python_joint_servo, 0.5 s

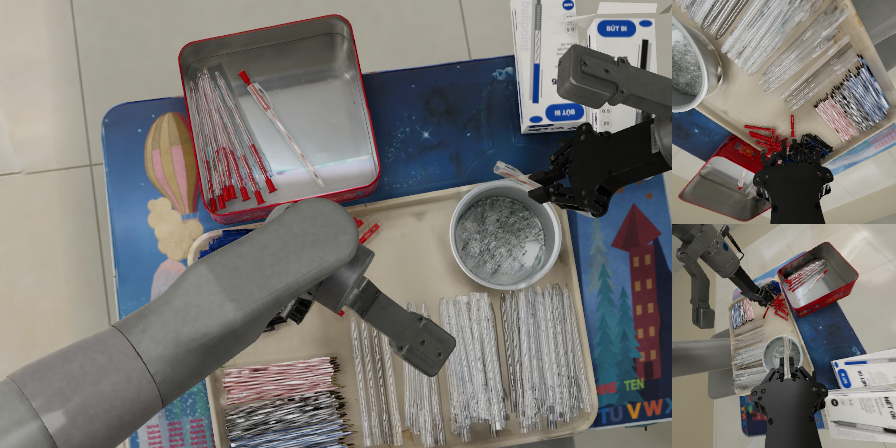R joints 39 50 -79 -67 41 3 55, 337 -171 137, -9 71 -70, 93 -19 -31, 9. L joints -29 20 78 -81 47 22 -68, 277 59 51, 1 -1 -100, -78 63 -1, 11. Camera 158 52 1198, 15 -2 -99, -11 -99 0
right.servo_j([0.675, 0.875, -1.382, -1.175, 0.709, 0.045, 0.958])
right.gripper.move(0.009)
left.servo_j([-0.503, 0.351, 1.367, -1.407, 0.827, 0.380, -1.190])
left.gripper.move(0.011)

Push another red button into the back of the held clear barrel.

right.servo_j([0.674, 0.872, -1.381, -1.175, 0.709, 0.049, 0.956])
right.gripper.move(0.000)
left.servo_j([-0.492, 0.333, 1.405, -1.331, 0.804, 0.369, -1.121])
